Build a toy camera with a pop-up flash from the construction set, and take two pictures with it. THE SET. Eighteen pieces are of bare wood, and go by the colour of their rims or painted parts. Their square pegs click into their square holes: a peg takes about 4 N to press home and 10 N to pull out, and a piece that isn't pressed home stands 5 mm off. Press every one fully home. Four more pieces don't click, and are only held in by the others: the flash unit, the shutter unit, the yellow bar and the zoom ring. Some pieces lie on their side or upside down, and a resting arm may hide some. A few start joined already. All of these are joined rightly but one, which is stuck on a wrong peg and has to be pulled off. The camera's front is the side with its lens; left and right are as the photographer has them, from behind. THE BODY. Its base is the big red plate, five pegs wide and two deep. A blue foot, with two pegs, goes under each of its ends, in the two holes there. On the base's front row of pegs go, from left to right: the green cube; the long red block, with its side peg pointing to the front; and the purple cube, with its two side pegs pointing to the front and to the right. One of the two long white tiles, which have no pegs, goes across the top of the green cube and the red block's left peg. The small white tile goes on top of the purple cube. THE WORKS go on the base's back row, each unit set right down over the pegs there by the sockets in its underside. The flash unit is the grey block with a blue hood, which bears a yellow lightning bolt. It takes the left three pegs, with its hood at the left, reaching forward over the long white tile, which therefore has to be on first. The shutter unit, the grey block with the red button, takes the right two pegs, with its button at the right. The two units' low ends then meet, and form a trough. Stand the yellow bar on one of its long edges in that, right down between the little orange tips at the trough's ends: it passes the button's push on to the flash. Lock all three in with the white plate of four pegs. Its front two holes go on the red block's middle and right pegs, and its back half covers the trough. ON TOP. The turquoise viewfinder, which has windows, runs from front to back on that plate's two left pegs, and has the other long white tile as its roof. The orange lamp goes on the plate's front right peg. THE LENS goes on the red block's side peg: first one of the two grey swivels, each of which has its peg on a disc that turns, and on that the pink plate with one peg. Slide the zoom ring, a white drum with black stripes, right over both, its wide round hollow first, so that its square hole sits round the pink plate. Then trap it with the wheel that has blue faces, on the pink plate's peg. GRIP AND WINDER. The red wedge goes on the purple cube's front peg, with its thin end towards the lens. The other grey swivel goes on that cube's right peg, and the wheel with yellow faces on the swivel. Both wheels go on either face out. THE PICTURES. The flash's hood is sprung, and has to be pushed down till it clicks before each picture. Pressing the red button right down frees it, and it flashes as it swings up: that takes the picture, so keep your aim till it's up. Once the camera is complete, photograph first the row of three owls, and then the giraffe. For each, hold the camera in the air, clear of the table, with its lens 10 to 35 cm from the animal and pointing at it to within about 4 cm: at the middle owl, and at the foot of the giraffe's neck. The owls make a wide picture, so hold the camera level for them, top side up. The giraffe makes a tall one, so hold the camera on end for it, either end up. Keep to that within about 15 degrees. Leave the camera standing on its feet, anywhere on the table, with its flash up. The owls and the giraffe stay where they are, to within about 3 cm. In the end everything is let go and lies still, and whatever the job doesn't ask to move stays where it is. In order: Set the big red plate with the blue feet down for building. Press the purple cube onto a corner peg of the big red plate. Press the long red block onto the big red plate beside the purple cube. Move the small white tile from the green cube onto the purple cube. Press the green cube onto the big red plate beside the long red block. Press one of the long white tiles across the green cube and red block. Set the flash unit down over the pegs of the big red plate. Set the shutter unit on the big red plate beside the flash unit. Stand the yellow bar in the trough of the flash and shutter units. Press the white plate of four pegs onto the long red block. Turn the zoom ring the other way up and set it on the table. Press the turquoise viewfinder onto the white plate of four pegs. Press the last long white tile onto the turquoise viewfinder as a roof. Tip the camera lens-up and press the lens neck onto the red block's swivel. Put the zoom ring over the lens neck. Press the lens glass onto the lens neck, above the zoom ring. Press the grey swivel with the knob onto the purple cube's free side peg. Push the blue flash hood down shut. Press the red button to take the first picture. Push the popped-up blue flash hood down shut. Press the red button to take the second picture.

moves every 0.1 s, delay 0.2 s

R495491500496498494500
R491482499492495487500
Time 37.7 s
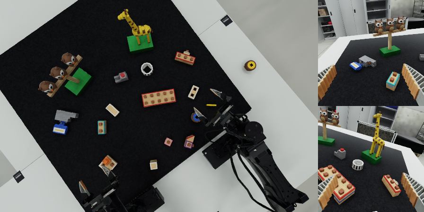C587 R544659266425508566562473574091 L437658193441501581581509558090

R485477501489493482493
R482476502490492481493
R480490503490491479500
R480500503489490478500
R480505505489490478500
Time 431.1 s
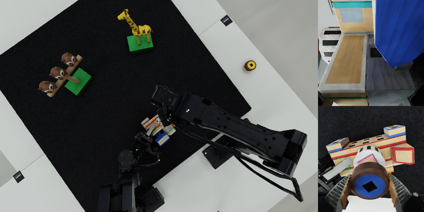C587 R509669249478596486587526542051 L491691238552524582479597484062

R498503500
R497505499
R497508498499500500490
R498507499
R499508499
R499509499
R500507499
R500504499
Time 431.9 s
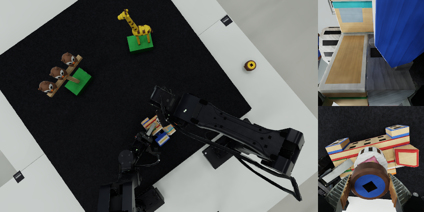C587 R508671248478596485587527542051 L491691238552524582479597484062

hold
hold
hold
hold
hold
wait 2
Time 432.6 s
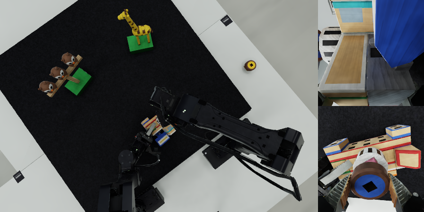C587 R508672248478596485587527542051 L491691238552524582479597484062

hold
R500502500500500499490
R500505500
R500506500499500498490
R500507500
R500505501
R500504500
R499503500
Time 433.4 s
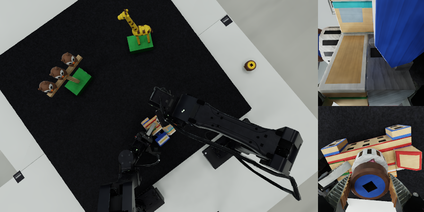C587 R508674248479596484587526542051 L491691238552524582479597484062

R499504500501501501490
R499503500
R499502500
hold
hold
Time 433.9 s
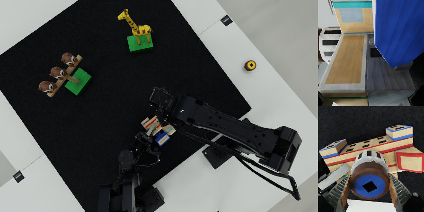C587 R507675248478596484587526541051 L491691238552524582479597484062

R499505499
R498510498500499499490
R497513498
R496514498499499498490
R497514498
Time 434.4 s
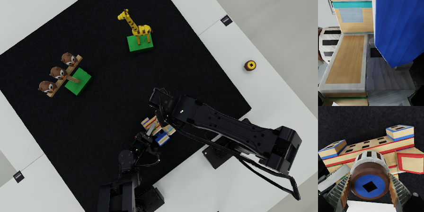C587 R507676247478596485587526541051 L491691238552524582479597484062

R497514498
R497514498
R497512498
R497510499
R499505499500499499490
R500500500
hold
hold
hold
hold
R498500501
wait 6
